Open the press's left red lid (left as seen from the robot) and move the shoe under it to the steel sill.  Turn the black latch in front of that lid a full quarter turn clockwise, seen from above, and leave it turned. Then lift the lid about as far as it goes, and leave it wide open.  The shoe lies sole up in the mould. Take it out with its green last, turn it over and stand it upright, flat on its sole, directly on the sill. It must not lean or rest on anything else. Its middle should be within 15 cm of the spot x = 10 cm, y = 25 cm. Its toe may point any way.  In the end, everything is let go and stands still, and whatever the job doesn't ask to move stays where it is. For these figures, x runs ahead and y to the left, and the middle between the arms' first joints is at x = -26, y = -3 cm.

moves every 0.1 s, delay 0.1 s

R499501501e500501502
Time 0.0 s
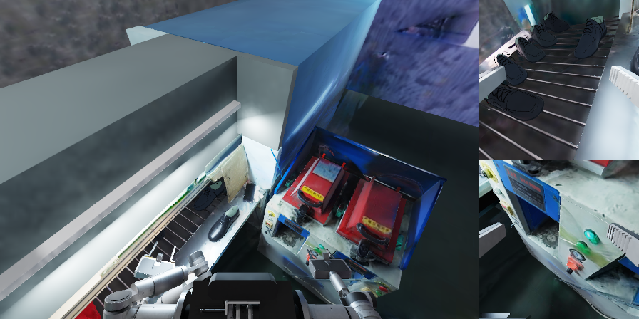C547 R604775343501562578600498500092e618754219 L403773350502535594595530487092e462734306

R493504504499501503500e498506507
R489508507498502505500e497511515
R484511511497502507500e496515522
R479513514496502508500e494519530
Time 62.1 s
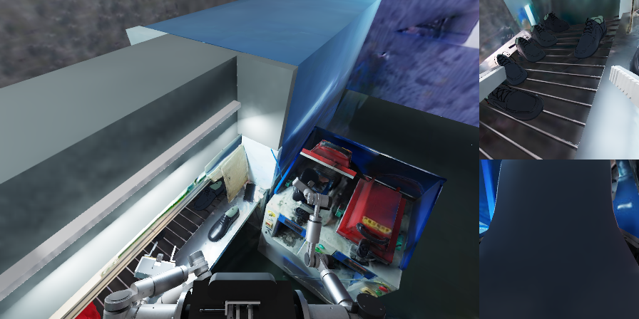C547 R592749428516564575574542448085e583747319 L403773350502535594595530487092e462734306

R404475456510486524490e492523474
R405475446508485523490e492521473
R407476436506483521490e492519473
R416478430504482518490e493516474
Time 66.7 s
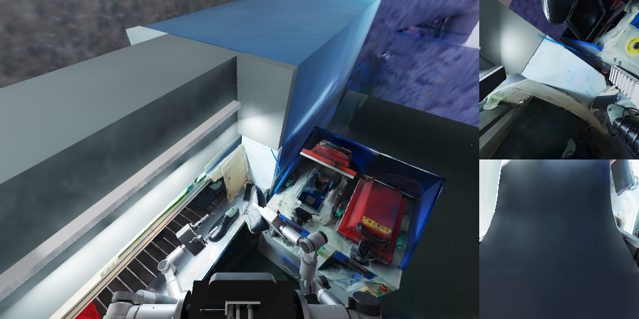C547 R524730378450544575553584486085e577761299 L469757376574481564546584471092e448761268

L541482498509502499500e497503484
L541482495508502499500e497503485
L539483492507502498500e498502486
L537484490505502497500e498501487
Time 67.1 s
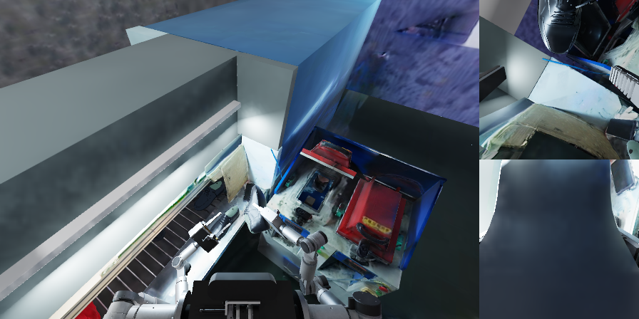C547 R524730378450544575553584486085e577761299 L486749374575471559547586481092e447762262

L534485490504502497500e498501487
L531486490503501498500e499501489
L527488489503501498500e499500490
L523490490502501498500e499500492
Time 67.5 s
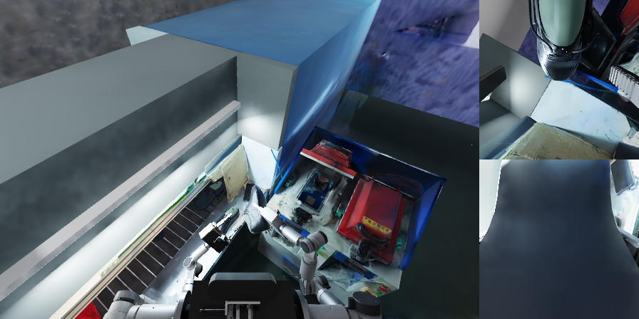C547 R524730378450544575553584486085e577761299 L499743370576466556550585485092e446763258

L518492492501501498500e500500494
L513495494e500500496
L507497497e500500498
L503499499e500500499
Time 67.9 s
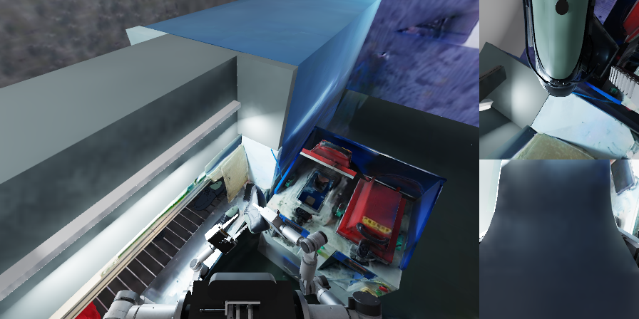C547 R524730378450544575553584486085e577761299 L506740367576463554551585485092e446763255

hold
hold
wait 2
L504498503
L508496507
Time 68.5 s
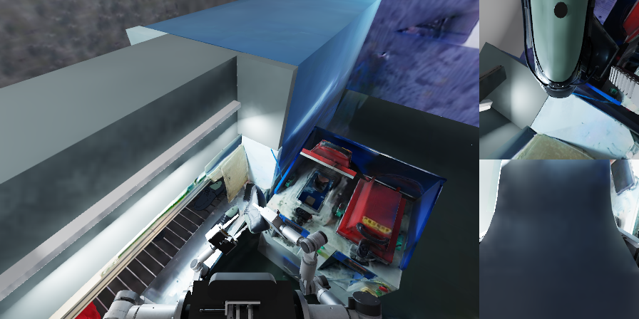C547 R524730378450544575553584486085e577761299 L506740368575464555551585485092e446763256

L509495509
L509494510e491506511
L509494509e488507511
L505498505
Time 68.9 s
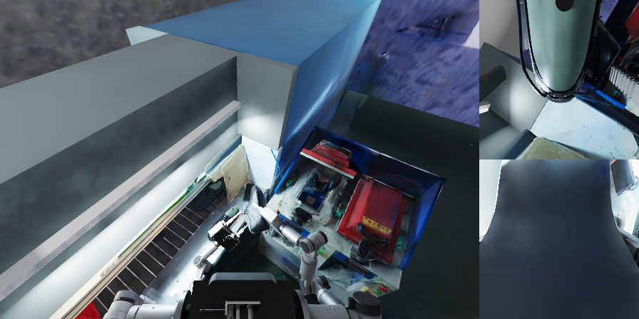C547 R524730378450544575553584486085e577761299 L510737371575463555551585486092e445763258

L505497505
L508496507
L508495508e494503510
L507496507e491504510
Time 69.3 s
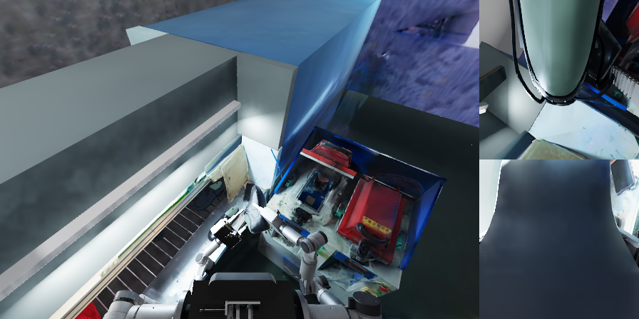C547 R524730378450544575553584486085e577761299 L514736374575463554552585486092e444764262

L506497506
L505497505
L505497505
L505497505
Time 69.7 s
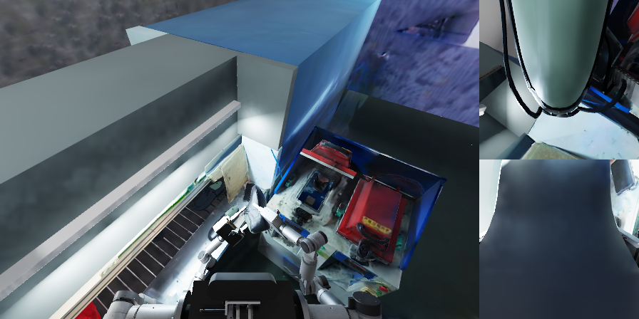C547 R524730378450544575553584486085e577761299 L515735376575464555551585485092e443765265

L503498502e492503506
L502498502e490504505
L502499503
L503498504
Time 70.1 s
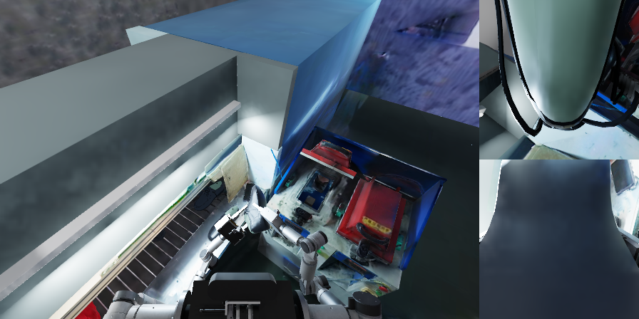C547 R524730378450544575553584486085e577761299 L517734378575464555551585486092e442765266

L503498503
L503498503
L502498503
L502499502e494503505
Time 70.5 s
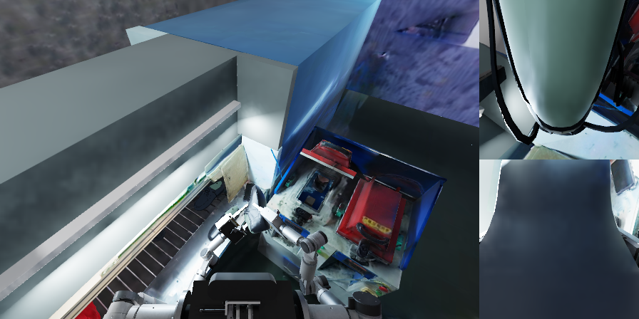C547 R524730378450544575553584486085e577761299 L518734379576464555551585486092e442765268

L502499502e492503505
L502499501
L502499502
L502499502
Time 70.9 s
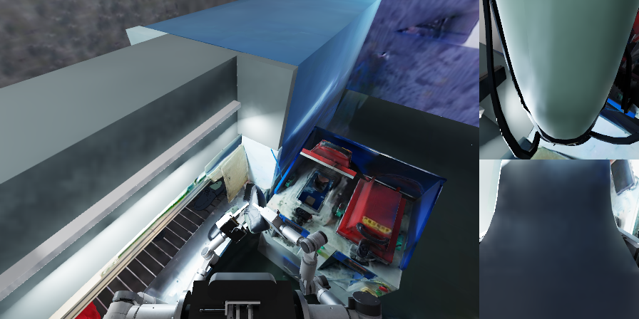C547 R524730378450544575553584486085e577761299 L519733379575464555551585486092e440766269

L502498501
L502498501
L502499502
L501499502e495502505
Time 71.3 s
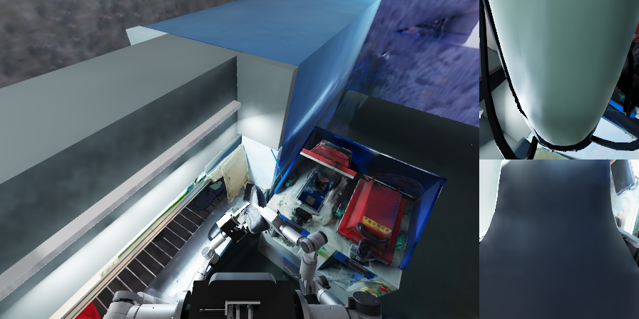C547 R524730378450544575553584486085e577761299 L520733380576464555551585486092e440766270

L501499502e494502505
L502500502
L501499501
L500499501500500499460
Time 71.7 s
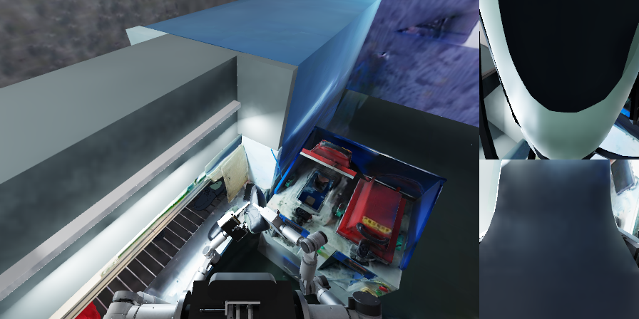C547 R524730378450544575553584486085e577761299 L520733381575464555551585486092e440766271

L500500501500500499460
L500500500500500500460
L500500500500500500460
L500500500500500500460
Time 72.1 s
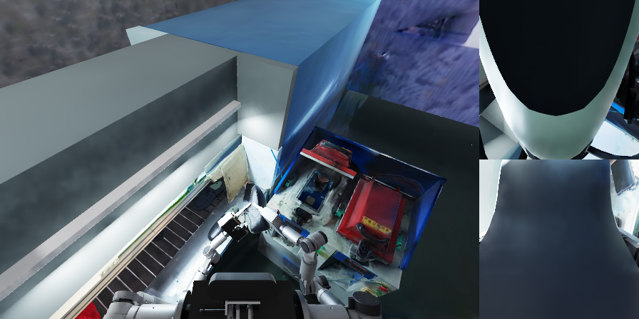C547 R524730378450544575553584486085e577761299 L521733381575464555551585486078e440766271

L500499500500500500460
hold
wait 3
R500502500500500500514
R500504500500500500509
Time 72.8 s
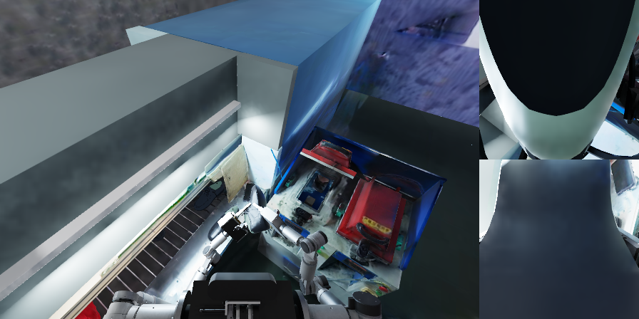C547 R524730378450544575553584486085e577761299 L521733381576464555551585486078e440766271

R505500498500500500507
R509496496
R511494496
R511494496
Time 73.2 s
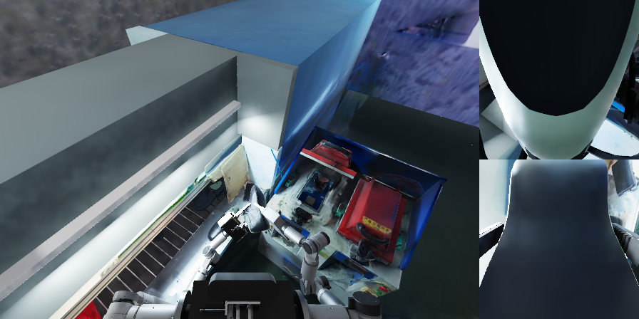C547 R527728377449543575552585487092e578761300 L520734381575464555551585485078e440766271

R512494496
R507497497
R507496497
R510495496
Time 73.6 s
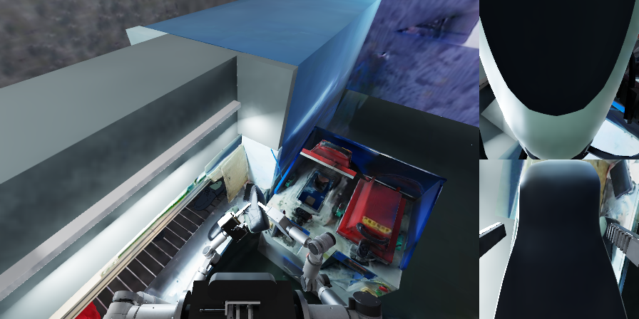C547 R530726376449542575551585487092e579760302 L520734381575464555551585486078e440766271

R512494496
R512494496
R512494496
R507497498
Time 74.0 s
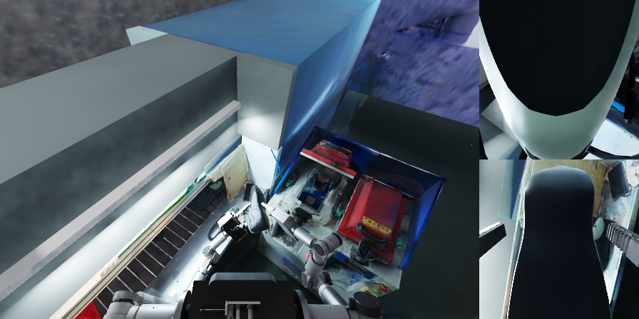C547 R535723374449542575552585487092e580758305 L520734381575464555551585486078e440766271

R502499499
hold
hold
hold
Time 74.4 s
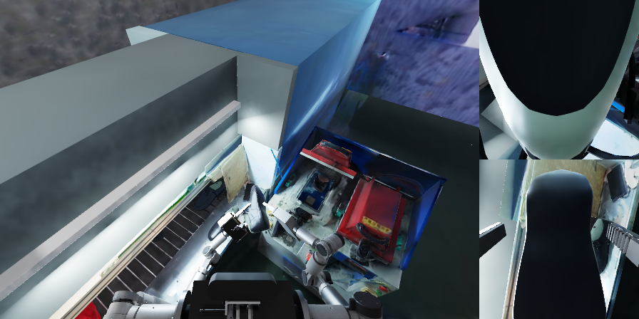C547 R536722373449543575552585487092e580757306 L520734381575464555551585486078e439766271

hold
L498502498502500502490e497501500
L492506492506500506490e490504498
L486512483512501512490e481507495
L481520474517502519490e472509492
L476530466520503526490e463511488
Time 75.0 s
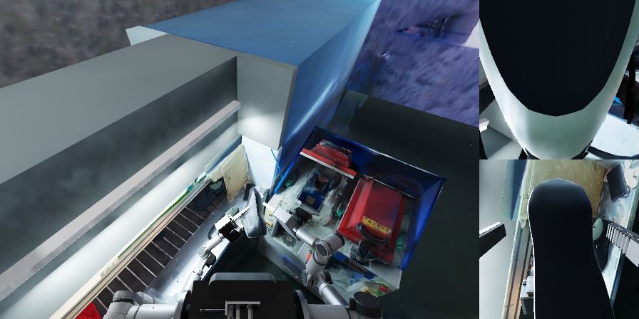C547 R536722373449543575552585487092e580757306 L516737376581468550539592497078e433768270

L472542459523505532490e456510486
L467555455524507537490e451508485
L458568454523508541490e446505484
L446577455522510545490e443501484
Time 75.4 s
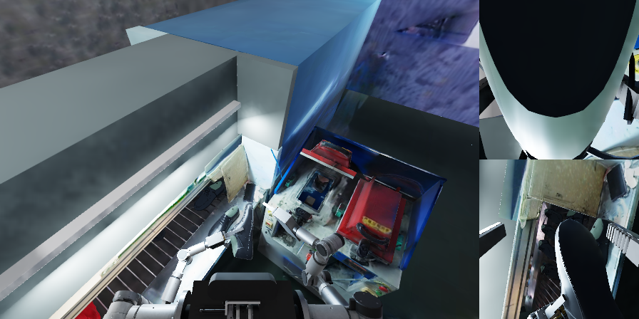C547 R536722373449543575552585487092e580757306 L503757358594497534492595529078e415771264

L433581458520511548490e442496485
L420577465516511547490e445492487
L408568471514510547490e447488489
L401555478512509546490e450485491
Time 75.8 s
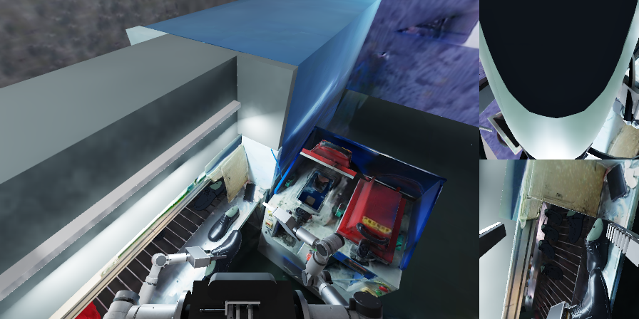C547 R536722373449543575552585487092e580757306 L467792339577559524440553560078e389768258

L401540484509507542490e456484493
L408524490507505536490e463484494
L422512494506503530490e470485496
L441504497505502522490e478488497
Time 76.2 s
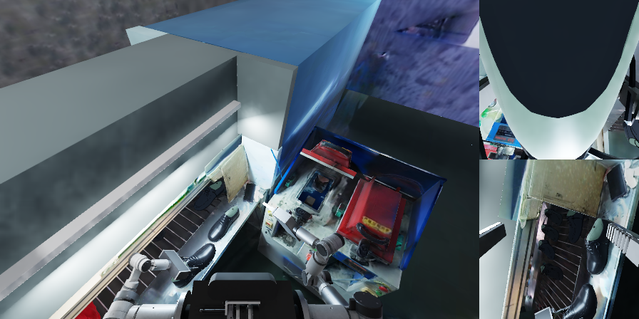C547 R536722373449543575552585487092e580757306 L433803334542586527429513569078e375763256

L466501499503501512490e487493498
L488500501501501504490e495497500
L498499501
hold
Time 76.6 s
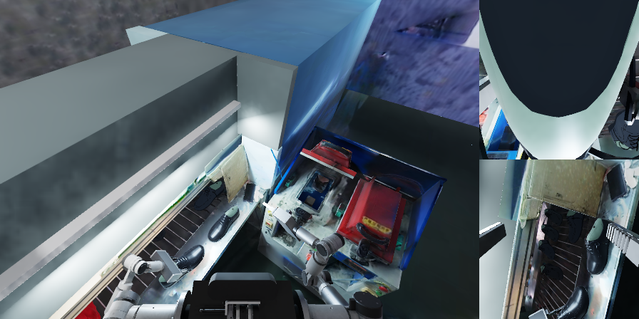C547 R536722373449543575552585487092e580757306 L421803334530591529429500570078e369760255

hold
hold
L499506501
L500511501
L500513500
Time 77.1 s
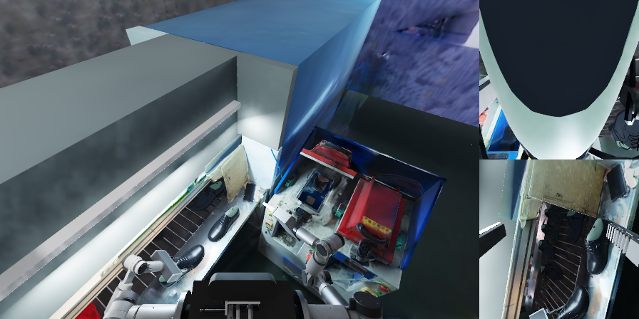C547 R536722373449543575552585487092e580757306 L420806334529591529429500571078e370760254

L500511500
L500510499
L500507500
L500506500
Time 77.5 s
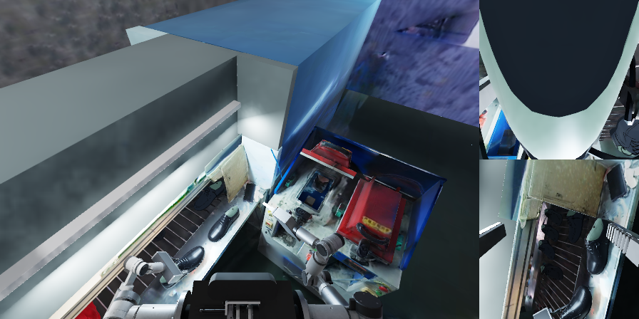C547 R536722373449543575552585487092e580757306 L420809334529591529429500571078e370760252

L500506500
L500507500e495497499
L500507500e494497499
L499506500
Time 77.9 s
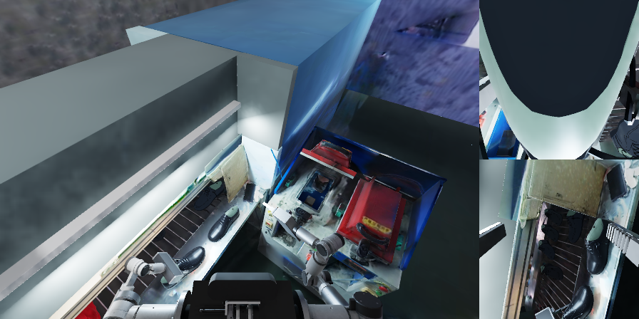C547 R536722373449543575552585487092e580757306 L421812334530591529429500571078e370760251

L499505500
L500504500
L500504500
L500504500
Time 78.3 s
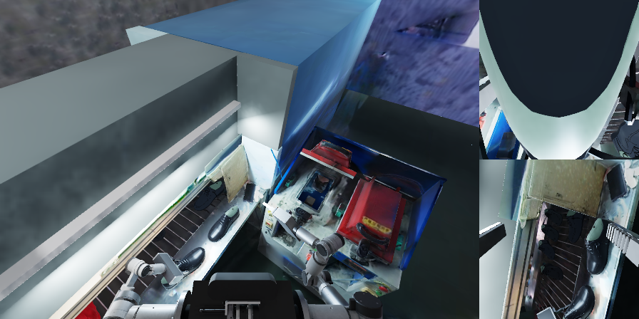C547 R536722373449543575552585487092e580757306 L421814334529591529429500571078e370760250

L500503501
L500503500
L500503500
L500503500e495497501
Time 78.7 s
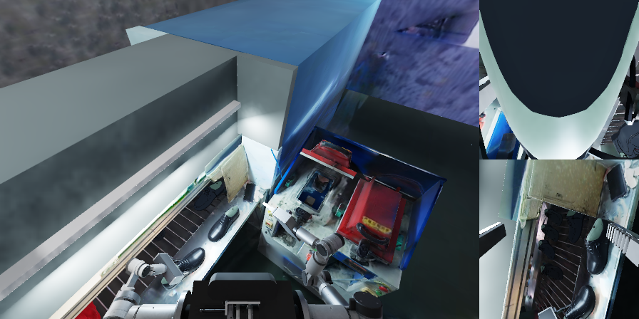C547 R536722373449543575552585487092e580757306 L420816334529591529429500571078e370760250

L500503501e494497501
hold
L499502500
L499502500
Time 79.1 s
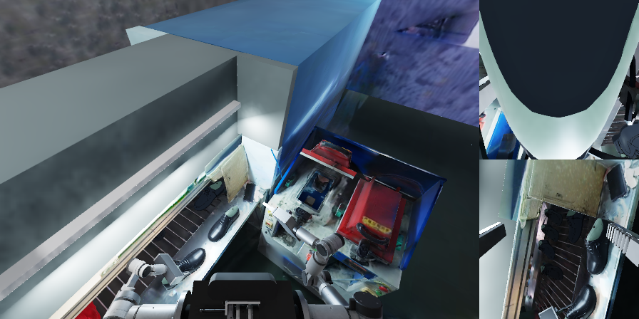C547 R536722373449543575552585487092e580757306 L421817334530591530429500571078e369759250

L500503500
L500502500
L500502500
L500503500
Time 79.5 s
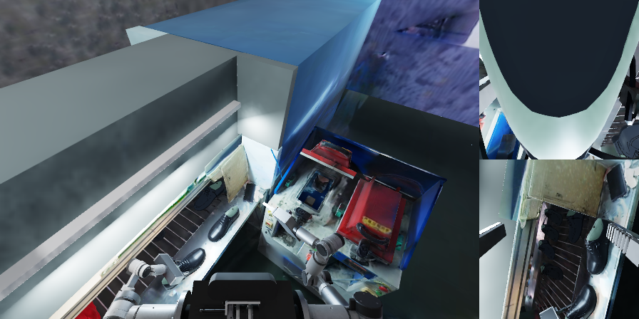C547 R536722373449543575552585487092e580757306 L421817334530591530429500571078e369759249

L500503500
L499501500e495498502
Le495498502
hold
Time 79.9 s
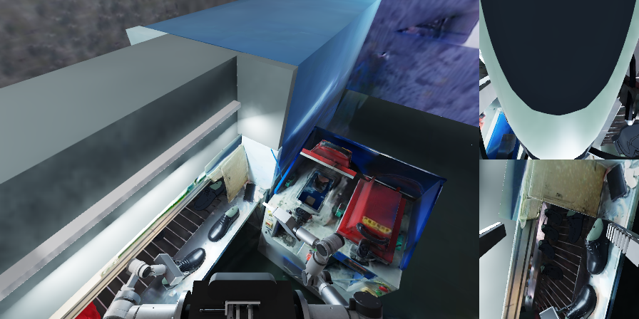C547 R536722373449543575552585487092e580757306 L421817334530591530429500571078e368759249

hold
hold
L500501500500500501514
L500501501500500501514
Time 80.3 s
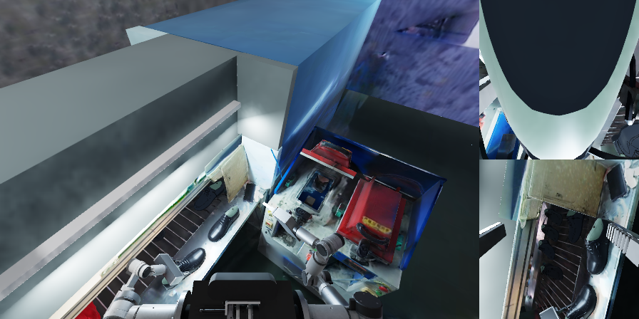C547 R536722373449543575552585487092e580757306 L421817334529591530429500571079e368759249

L500500500500500500512
hold
hold
hold
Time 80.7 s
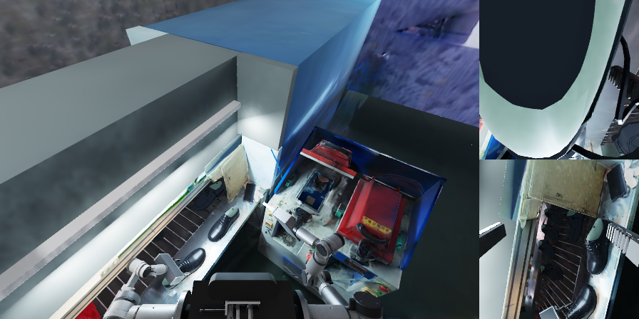C547 R536722373449543575552585487092e580757306 L421817335529591530429499571091e368759250

L500494500
L500488500
L500486500
L499486500
L499486500
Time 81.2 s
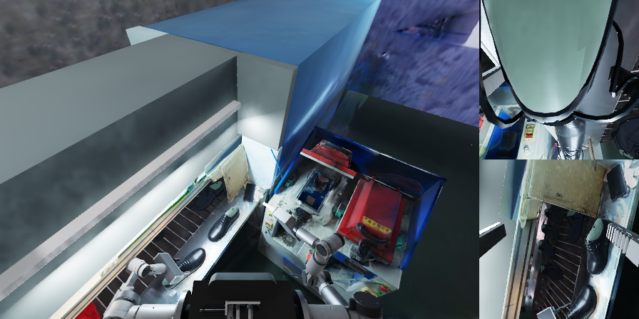C547 R536722373449543575552585487092e580757306 L421812334530591530429500571091e367758251

L499486500
L499486500
L500486500
L500486500
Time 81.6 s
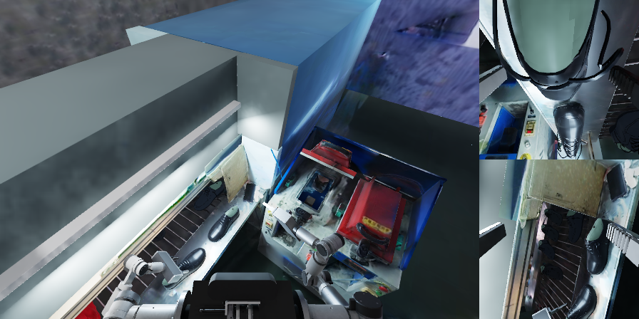C547 R536722373449543575552585487092e580757306 L421806334530591530429500570091e366758254

L499486500
L499486500
L500486500
L500492500e494496505
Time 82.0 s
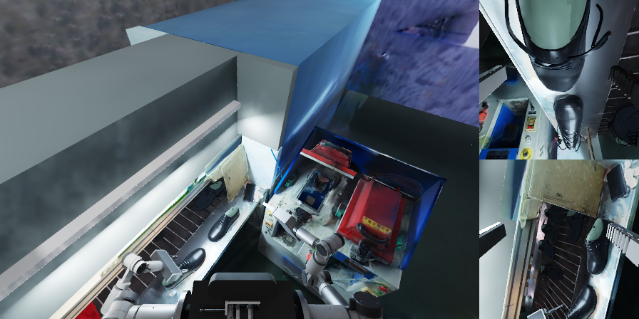C547 R536722373449543575552585487092e580757306 L421801334530591530429500570091e364757257

Le495497501
hold
hold
hold
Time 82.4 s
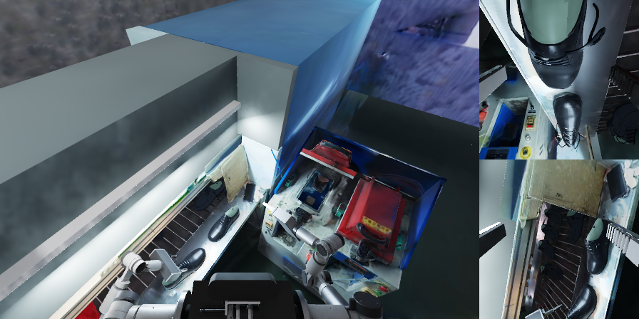C547 R536722373449543575552585487092e580757306 L420800334529591530429499570091e363757258

hold
hold
hold
hold
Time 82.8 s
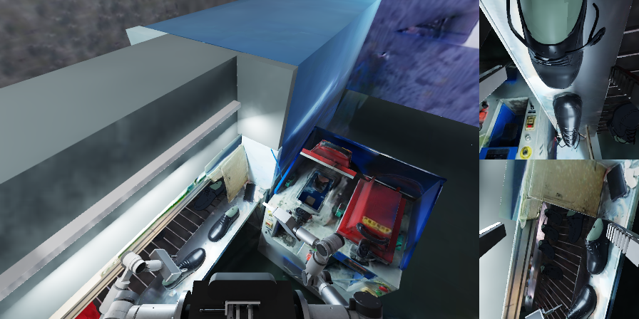C547 R536722373449543575552585487092e580757306 L420800334529591530429499570091e363757258

hold
hold
hold
hold
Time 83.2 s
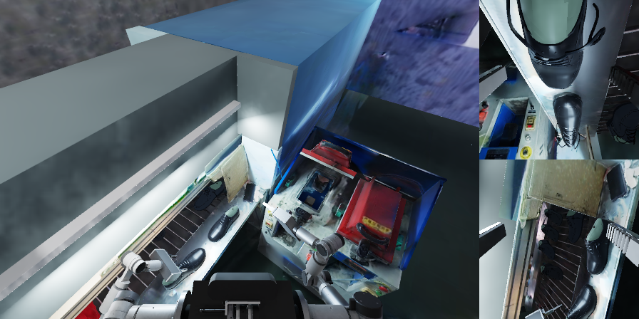C547 R536722373449543575552585487092e580757306 L420800334529591530429499570091e363757258

hold
hold
hold
hold
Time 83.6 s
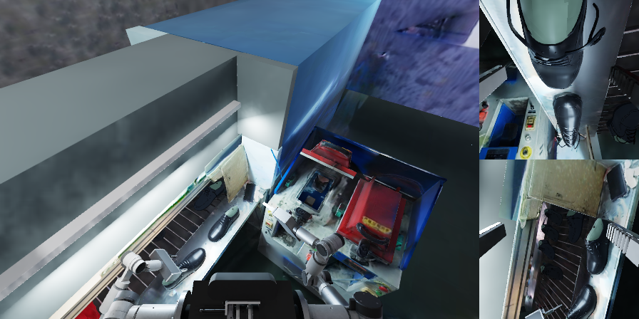C547 R536722373449543575552585487092e580757306 L420800334529591530429499570091e363757258

done
